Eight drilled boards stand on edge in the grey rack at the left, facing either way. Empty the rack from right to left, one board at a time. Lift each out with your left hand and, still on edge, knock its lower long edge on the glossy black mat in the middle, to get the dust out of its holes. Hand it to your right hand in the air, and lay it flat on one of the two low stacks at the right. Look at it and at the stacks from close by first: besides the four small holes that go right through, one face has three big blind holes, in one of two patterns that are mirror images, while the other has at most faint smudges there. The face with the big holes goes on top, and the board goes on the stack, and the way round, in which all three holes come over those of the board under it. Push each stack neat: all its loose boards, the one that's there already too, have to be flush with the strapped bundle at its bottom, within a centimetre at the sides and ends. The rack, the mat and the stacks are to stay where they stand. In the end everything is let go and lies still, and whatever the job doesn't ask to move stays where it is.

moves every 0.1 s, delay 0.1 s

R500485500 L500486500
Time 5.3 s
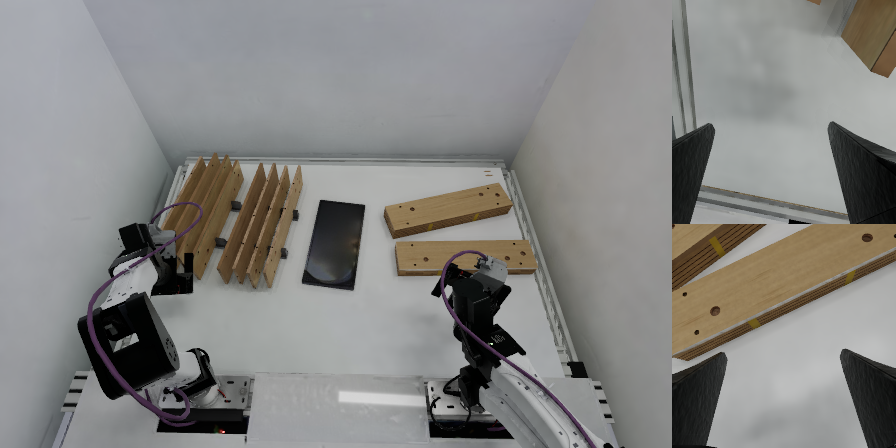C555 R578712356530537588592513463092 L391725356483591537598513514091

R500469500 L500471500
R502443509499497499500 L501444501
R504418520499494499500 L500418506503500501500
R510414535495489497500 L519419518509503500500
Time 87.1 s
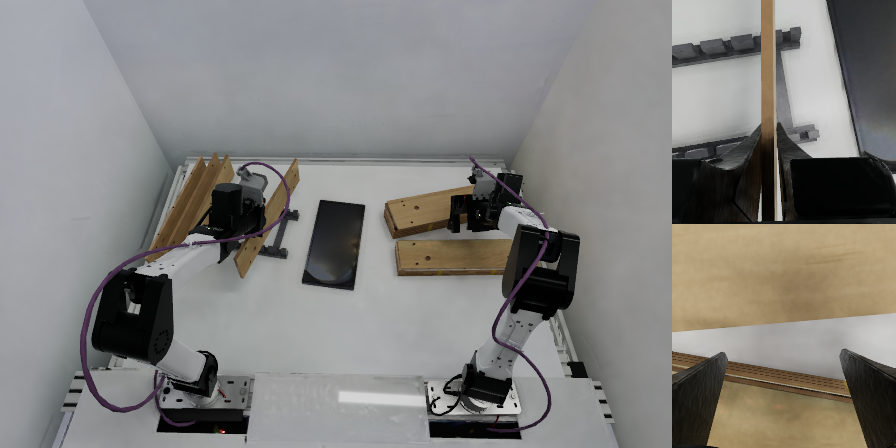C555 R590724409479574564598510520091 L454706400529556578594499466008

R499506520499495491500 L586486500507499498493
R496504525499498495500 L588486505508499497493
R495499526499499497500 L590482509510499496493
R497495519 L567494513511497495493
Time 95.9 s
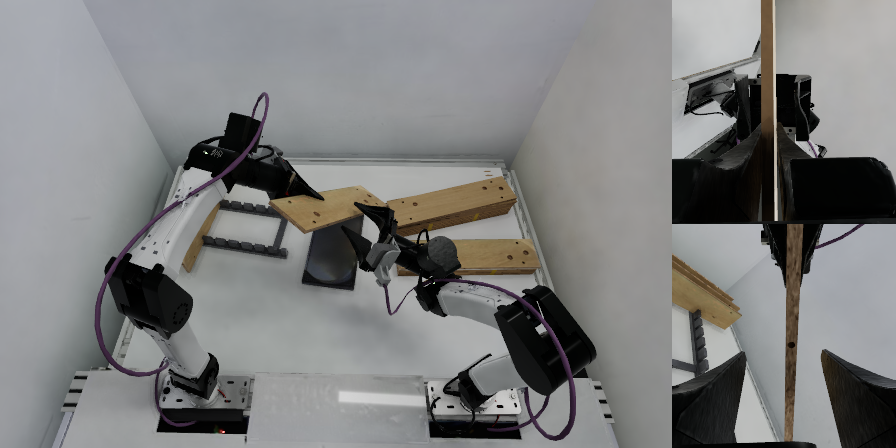C555 R505665372411473536541420543060 L492656377580557519546421542008

R501489507501504502500
R501489506501503502460 L501504502
R501489506500503503460 L500505502
R500489505500503503460 L500505502
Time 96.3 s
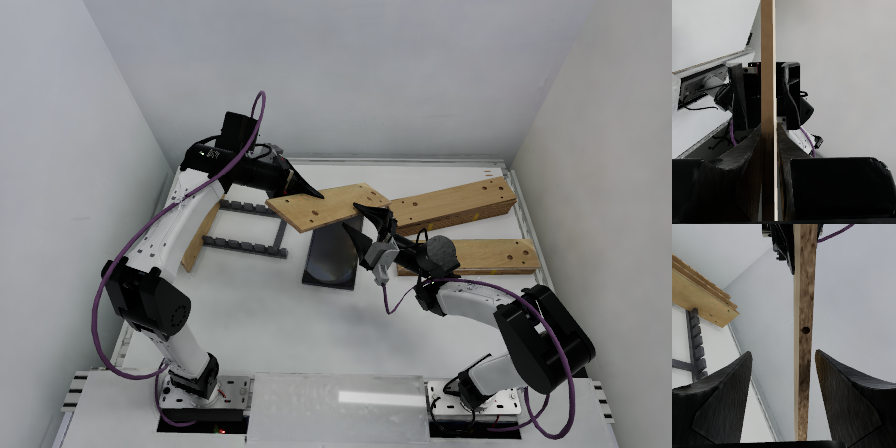C555 R506664373411472537543420542037 L492654376582554518544420541008

R499496502499501501477 L501504502
R499498501499500501482 L501504502
R498502498499499500493 L501503502
R499501498499499500493 L501503501
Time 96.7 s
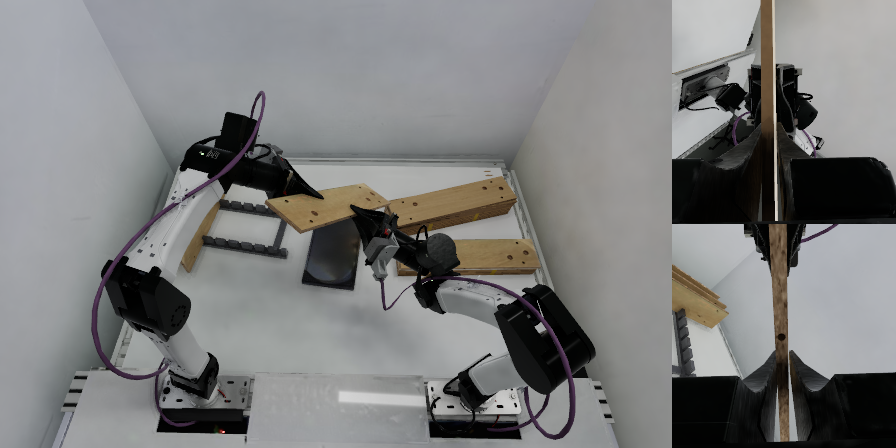C555 R506662374413470540545420540008 L491654376582554518544420541008

R499501498499499500493 L501503502
R499501498 L501503501
R499501498 L501503502
R499501498 L500503502
R499501498 L500502502
R499501499 L500502502
R499501499 L500502502
R499501498 L500502502
hold
R499499498
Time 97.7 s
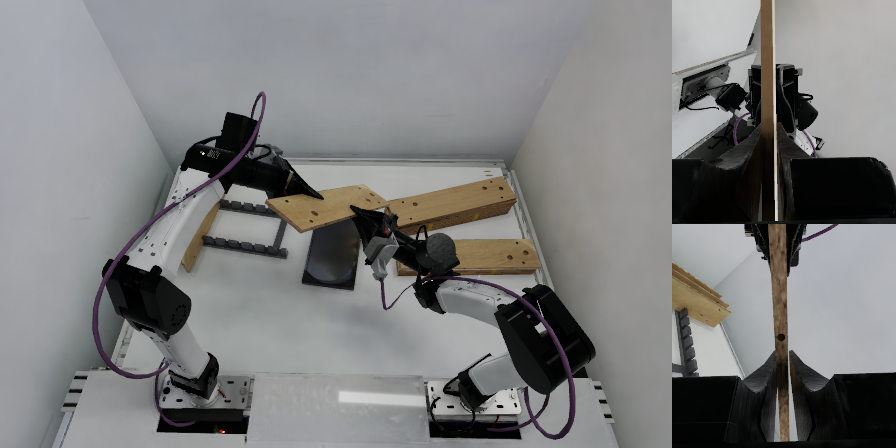C555 R506662375413471540545421541008 L491654377582554518544420541008

R499499498
R499499498
R499499498
R499499498
R499499498
R499499498 L500500501500499501525
R500499498 L500500501500499501525
R500499498 L486495507500500501523
R505496502503501500493 L470492512
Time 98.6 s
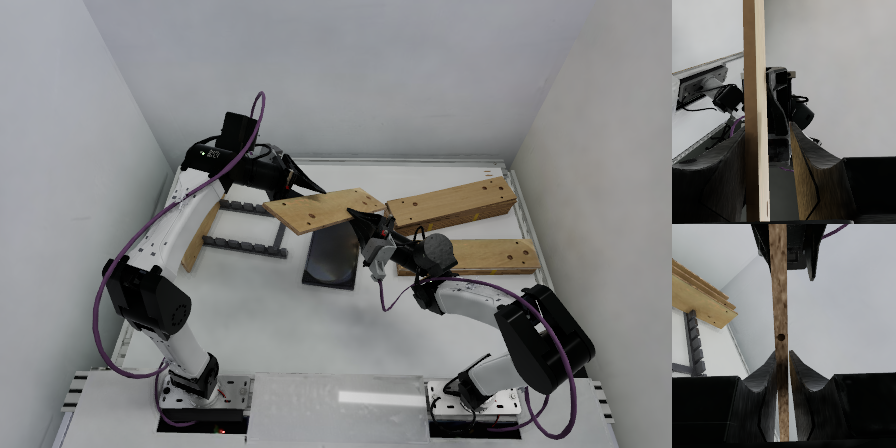C555 R504663373412472539544421544008 L492654377582554518543420542030

R518502504502504497493 L448496519505501506500
R530509505501507493493 L429500524510501510500
R550523505500511487493 L425516519517503517500
R566529508500516483493 L431533510519507524500
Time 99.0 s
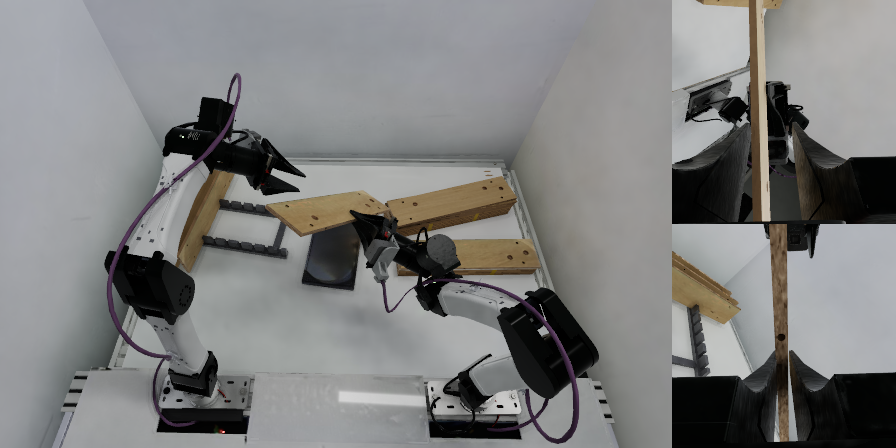C555 R508666373412476540542421545008 L477652388579555526544419539032

R576534510500518479493 L437548504520508529500
R577539510499518477493 L438555507521508532500
R576544510497518475493 L434557510522506534500
R576550508495517474493 L429549515528505535500
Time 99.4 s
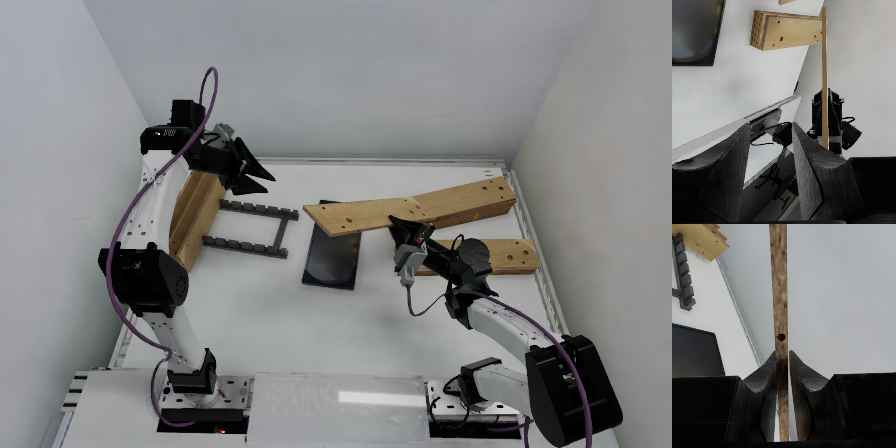C555 R531673375418490557536415538008 L460664394568565534560424524032

R575553507494516473493 L428539517532505535500
R576554505494515473493 L429533519534506536500
R572552503494514474493 L429531522534506536491
R569550502495512475493 L428533525534506537491
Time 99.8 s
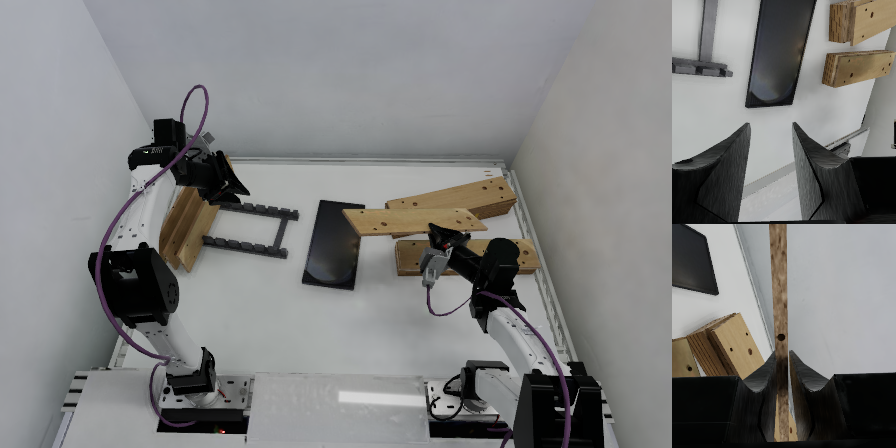C555 R556686378432512573525411537008 L441679400551571549579439507031

R562544501496510477493 L428534526533505537492
R557539501497509479493 L427532528533505537500
R551533501497507481493 L428527529534504537500
R548526502499506481493 L428522531534504537500
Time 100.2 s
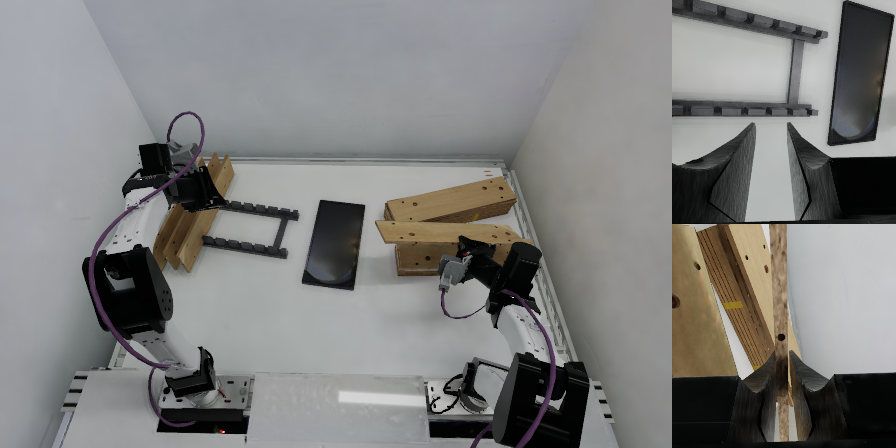C555 R576699378449529581514410542008 L422695406534567566592461492024

R542520503500505483493 L439513527531503533500
R537513505501504485493 L449504524527503530500
R525503506503502488493 L466496518519503522500
R517495506504501491493 L479496511511502516500
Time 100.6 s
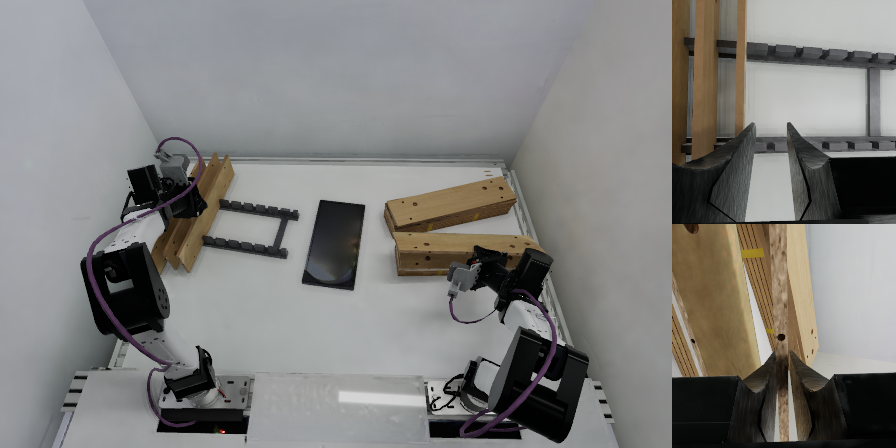C555 R587709377458539582506411546008 L407702413521554581598486484024

R510490506505500493493 L487499504505501511500
R509489506504500495493 L491505499501500508500
R509489506504500496493 L493508496499500506500
R508489506504500496493 L493510495498499505500
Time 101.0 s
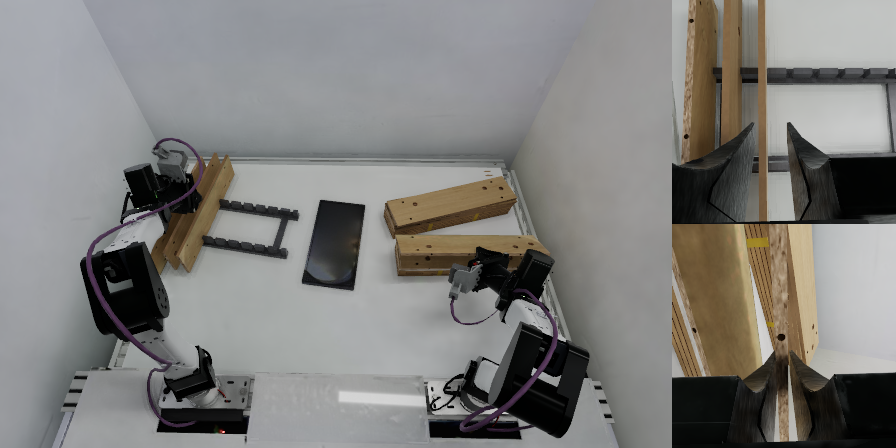C555 R589709377459541582503411545008 L404699416519548586598495481024

R507490505503500497493 L494510494497499504500
R504493504 L495507495498499503500
R502497502 L497504497
L499503498
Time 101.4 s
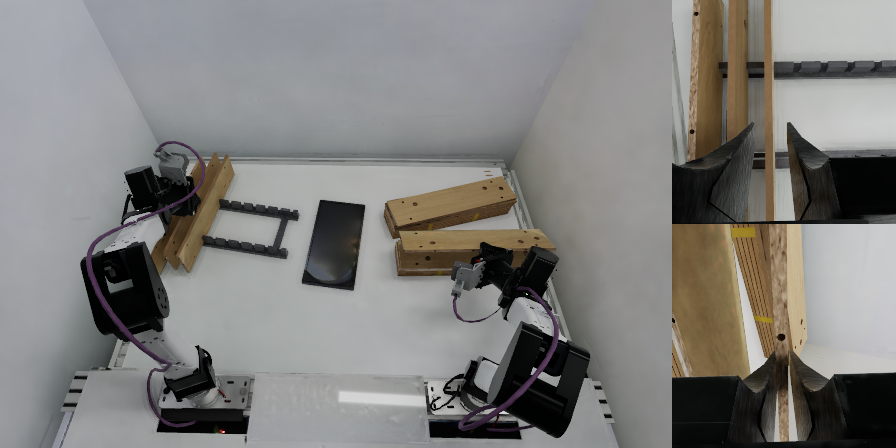C555 R591706379461539583499409542008 L402701415516549585598499482024

R499503499
R498502499
R498501499
hold
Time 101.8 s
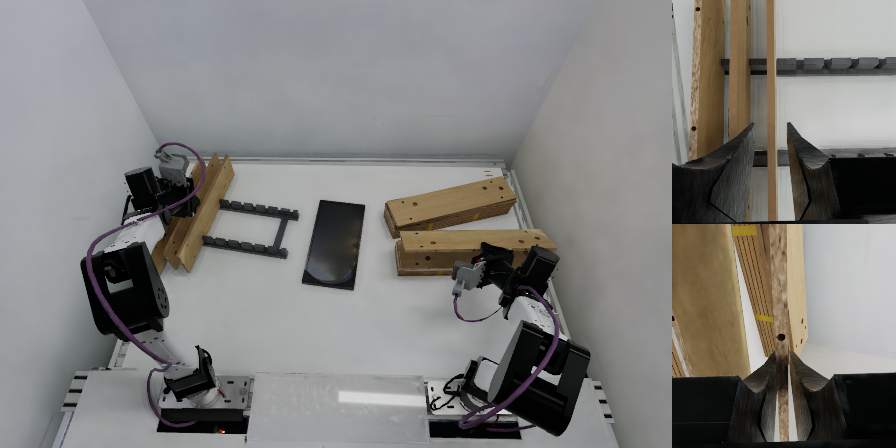C555 R591707379461540583500410543008 L402702415516550585598500482024

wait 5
R498506499 L501513500
R498513498500500500493 L501528500
R498519498 L501543500
R498525498 L500551503
R498527497 L499540505
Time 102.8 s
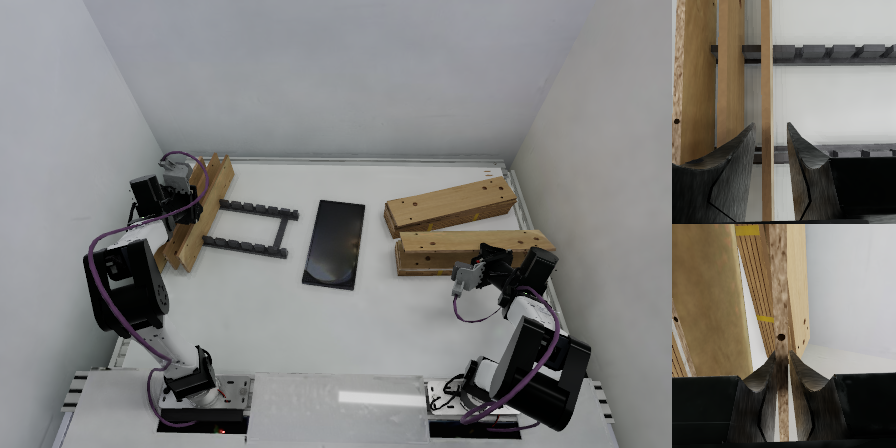C555 R591709379461540583500410543008 L403711413516553583598498482024

R498525498 L498525508505500501500
R499521499 L497506510506500501500
R499520499503501499493 L497496511507500502500
R499520499503501498493 L498493509505500501500
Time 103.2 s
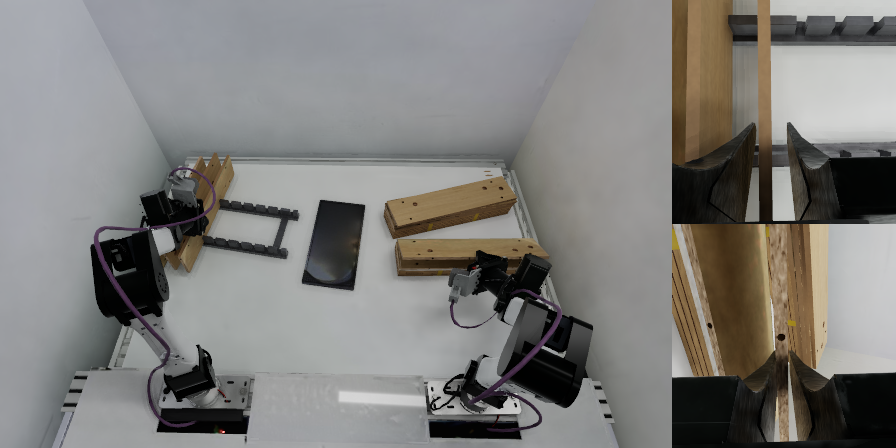C555 R591717379460541582501411545008 L403722413517554583598498482024

R498520499503501499493 L499495506504500501500
R499513499503501499493 L499497504
R498509497 L499497504
R497507495499501500540 L500498503
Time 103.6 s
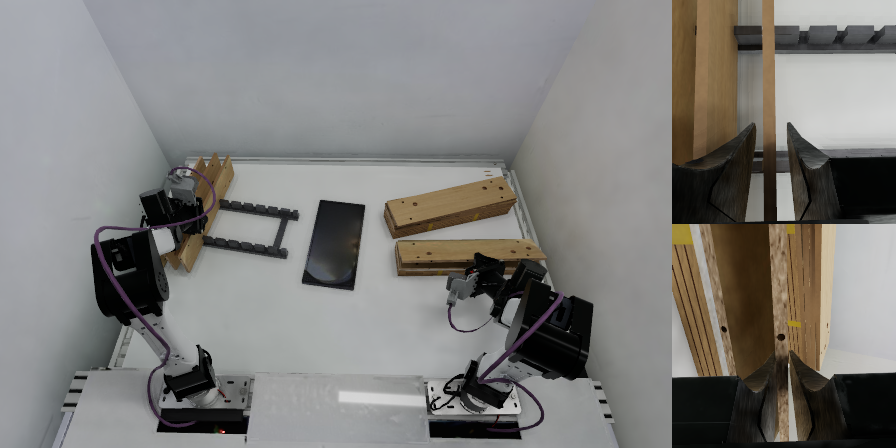C555 R591721380461539583499409542008 L402720414516551584598499482024

R497507494498501500540
R497507494498501501540
R497508493497501501512
R497508493497501501508
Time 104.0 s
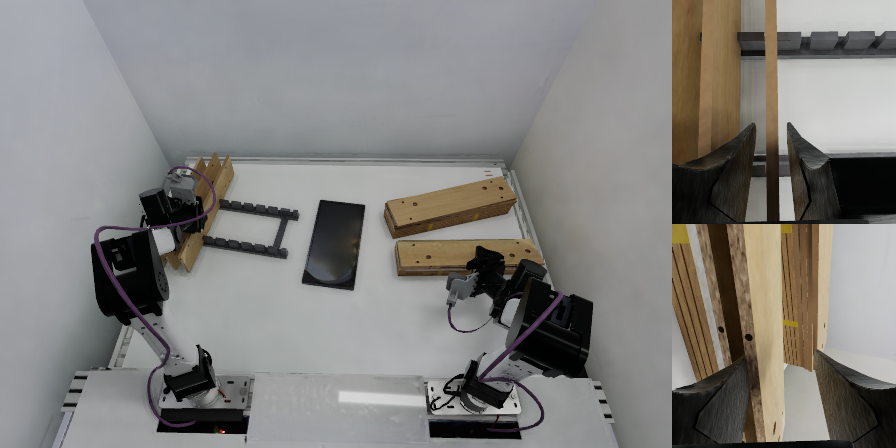C555 R591721380461538584499409541050 L402720415516550585598500482024

R497508494497501501500
R499505497
R500505497
R500505498
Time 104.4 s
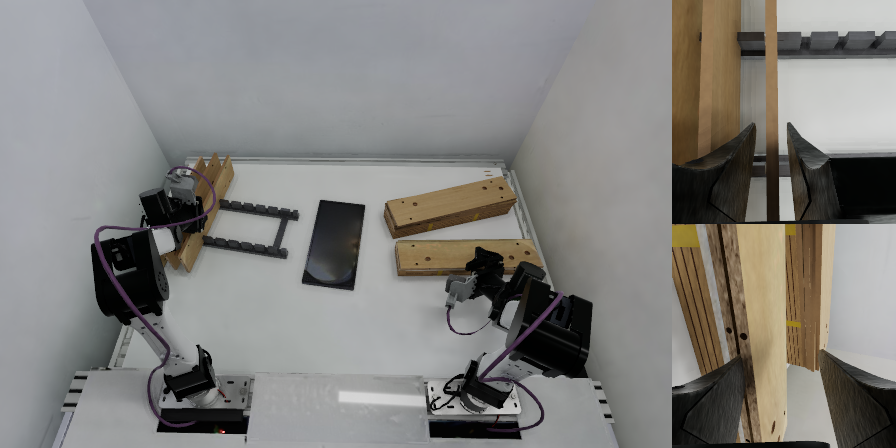C555 R591721379461538584499409541056 L402720415516550585598500482024

R501503483497503502536 L501501500499501499477
R501502468497504502536 L501501500499501499477
R501504464490514512527 L501501500500501499485
R500515466481522523500 L502501499499501499493
